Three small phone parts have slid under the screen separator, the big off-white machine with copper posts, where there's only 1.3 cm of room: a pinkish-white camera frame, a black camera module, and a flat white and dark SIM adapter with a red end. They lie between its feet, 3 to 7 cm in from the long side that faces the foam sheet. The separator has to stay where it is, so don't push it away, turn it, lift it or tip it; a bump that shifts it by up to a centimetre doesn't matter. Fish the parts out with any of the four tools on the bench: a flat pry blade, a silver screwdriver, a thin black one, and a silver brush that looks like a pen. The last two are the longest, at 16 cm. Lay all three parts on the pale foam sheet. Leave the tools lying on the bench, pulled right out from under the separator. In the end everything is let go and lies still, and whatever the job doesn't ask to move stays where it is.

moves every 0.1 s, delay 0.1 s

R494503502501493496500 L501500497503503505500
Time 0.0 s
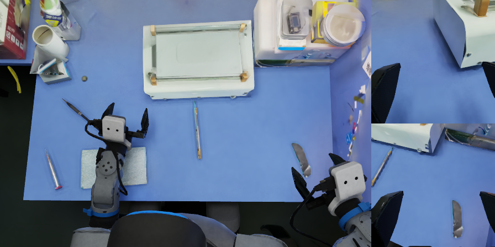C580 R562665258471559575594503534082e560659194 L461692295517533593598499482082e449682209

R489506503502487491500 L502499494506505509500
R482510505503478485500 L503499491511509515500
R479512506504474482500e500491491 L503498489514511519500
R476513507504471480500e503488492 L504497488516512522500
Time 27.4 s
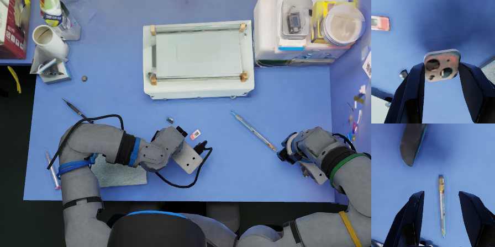C580 R558697267497600502427500432037e566617240 L479704270492599508432501427032e444645264

L440501475
L440501475498503500490
L442501476498504500490
L455507479498504499490
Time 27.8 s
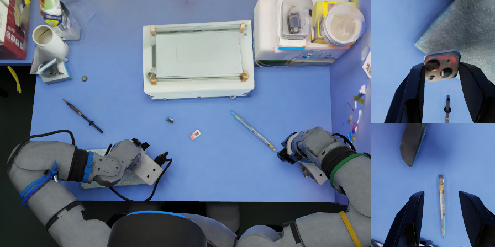C580 R558697267497600502427500432037e566617240 L457703264491599509433501426032e426638254

L468512482498504499490
L485518488498504499490
L492521493
L498516495
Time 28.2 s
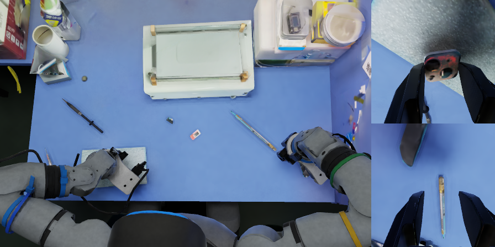C580 R558697267497600502427500432037e566617240 L449708260493599508430501429032e419635245

L497509496
L496503497
L497503496
L498503495
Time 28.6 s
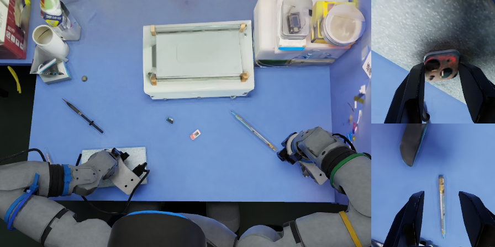C580 R558697267497600502427500432037e566617240 L449709260493599509430502429032e419637246

L498503496
L498502497
L499501498
hold
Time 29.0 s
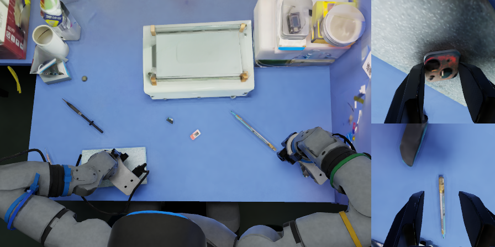C580 R558697267497600502427500432037e566617240 L449710259493599508430501429032e419637246

hold
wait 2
L500499500500500500514
L500499500500500500513
L500498500500500500511
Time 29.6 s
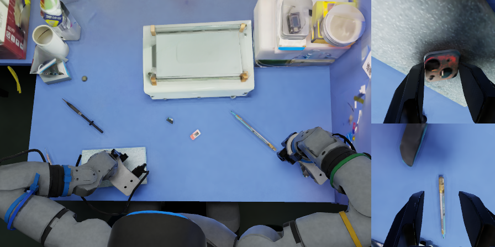C580 R558697267497600502427500432037e566617240 L449710259493599508430500429043e419637246

L501497500
L505487504
L509477507500499500500
L525481519500496500500
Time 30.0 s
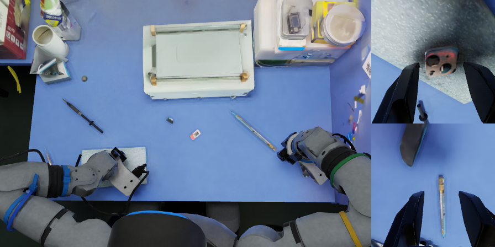C580 R558697267497600502427500432037e566617240 L450706261492599509429501429044e421637248

L538492527500493500500
L547499536501492501500
L544499541502489501500
L545500542502489501496
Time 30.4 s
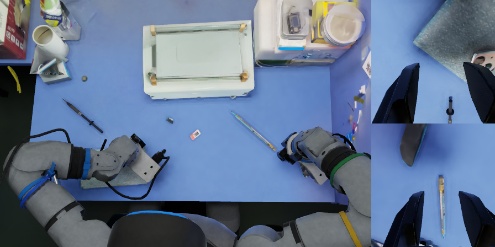C580 R558697267497600502427500432037e566617240 L465705270491599507432499426044e432640258

L546501543502489501500
L545501541502490500494
L541500539502490500495
L531499531502492499500
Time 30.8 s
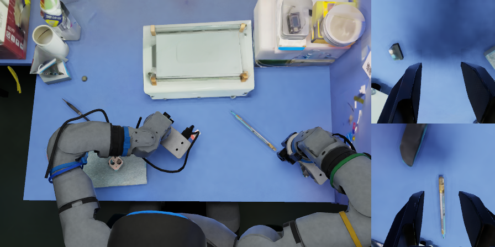C580 R558697267497600502427500432037e566617240 L480708282488599507440498420037e447644266

L523497525502494499500
L512495515501496499500
L508494509501497498500
L505494505
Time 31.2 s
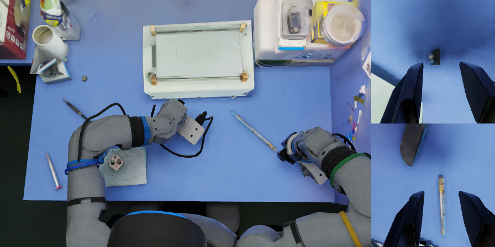C580 R558697267497600502427500432037e566617240 L484709287487599507443498418036e454646267

L506494504
L505494503
L505495503
L504496503
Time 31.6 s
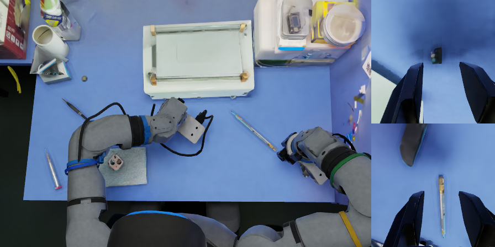C580 R558697267497600502427500432037e566617240 L485708288488599507444499417036e454646267

L502497502
L502498501
hold
hold
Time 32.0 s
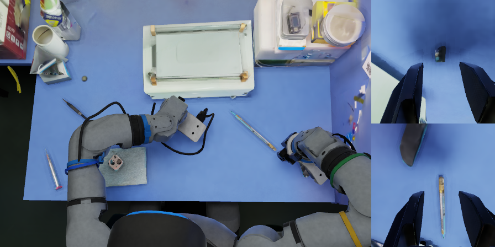C580 R558697267497600502427500432037e566617240 L485707288489599508444500417036e454645267

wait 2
L499503500500500501494
L499506500501499501494
L498507500
L497509499501498502500
L496510499
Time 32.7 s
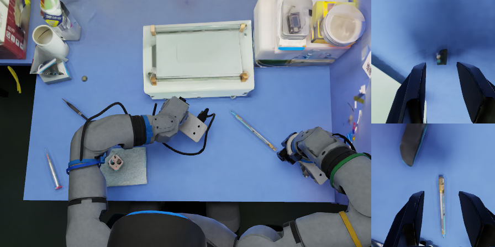C580 R558697267497600502427500432037e566617240 L486708288488599508445500416030e455646267

L496510500
L496510500
L498510500
L498509500
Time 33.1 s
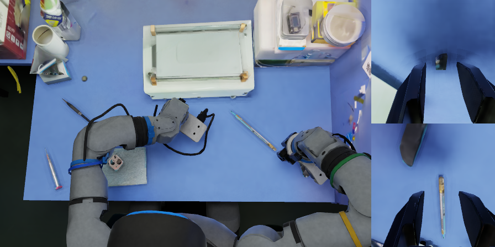C580 R558697267497600502427500432037e566617240 L486711288488599508447500415030e456648267

L498509500
L497510500
L498509500
L500500500500500500500
